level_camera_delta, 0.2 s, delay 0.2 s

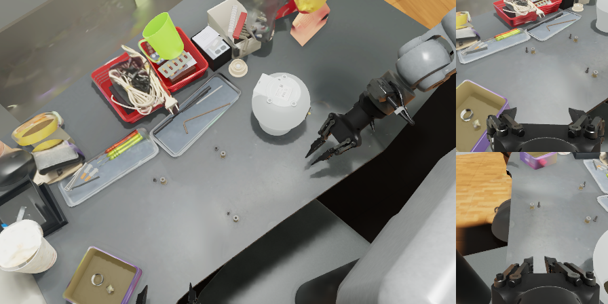R 192 895 340, -59 71 -38, -55 0 84, 21. L -120 883 59, -4 70 71, 100 0 5, 88. Camera 973, 0 93 37, 100 0 0

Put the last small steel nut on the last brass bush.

R500500500500500500499 L498502496500500500501
